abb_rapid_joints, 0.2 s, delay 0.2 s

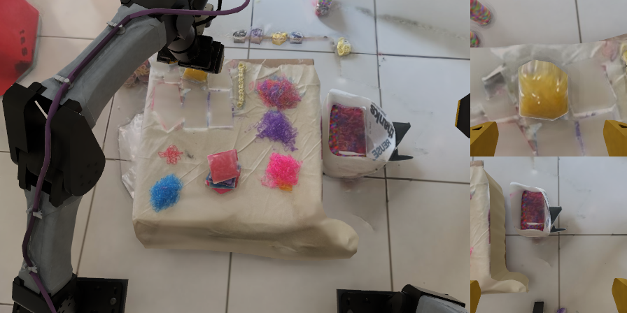R joints -13 78 97 -82 -5 -11, 278 -359 292, 45 -1 -89, -2 -100 0, 93. L joints -25 137 125 -62 -3 -13, 489 98 75, 29 -7 -96, -19 -98 1, 72. Camera 70 -11 716, 31 2 -95, 4 -100 -1
T_ROB_R: MoveAbsJ [-13.3,77.8,96.5,-82.3,-5.4,-10.8], vmax, fine, tool0;
T_ROB_R: g_MoveTo 93.0;
T_ROB_L: MoveAbsJ [-24.7,136.6,125.2,-61.7,-3.3,-12.8], vmax, fine, tool0;
T_ROB_L: g_MoveTo 72.4;

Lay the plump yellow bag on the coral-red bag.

T_ROB_L: MoveAbsJ [-23.9,138.3,125.6,-61.8,-4.1,-13.3], vmax, fine, tool0;
T_ROB_L: g_MoveTo 73.1;
